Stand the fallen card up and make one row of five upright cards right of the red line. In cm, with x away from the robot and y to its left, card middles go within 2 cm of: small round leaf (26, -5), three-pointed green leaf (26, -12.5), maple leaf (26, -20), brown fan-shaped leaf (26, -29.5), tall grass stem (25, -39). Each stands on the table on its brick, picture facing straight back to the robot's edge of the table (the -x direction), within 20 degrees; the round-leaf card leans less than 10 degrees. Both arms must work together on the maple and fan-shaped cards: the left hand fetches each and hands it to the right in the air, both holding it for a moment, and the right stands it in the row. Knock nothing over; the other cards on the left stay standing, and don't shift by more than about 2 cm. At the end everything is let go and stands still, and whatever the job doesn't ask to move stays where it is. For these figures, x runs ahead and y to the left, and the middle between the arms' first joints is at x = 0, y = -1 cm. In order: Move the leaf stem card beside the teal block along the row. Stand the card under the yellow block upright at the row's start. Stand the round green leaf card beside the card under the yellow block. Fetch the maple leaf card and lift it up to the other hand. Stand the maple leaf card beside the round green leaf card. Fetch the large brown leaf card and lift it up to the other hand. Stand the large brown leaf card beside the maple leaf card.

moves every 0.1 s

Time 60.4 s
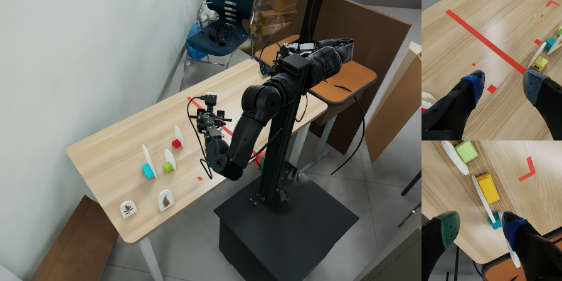C548 R575719534490598516479482596040e632657512 L502710479511550586599500487039e513676383

done
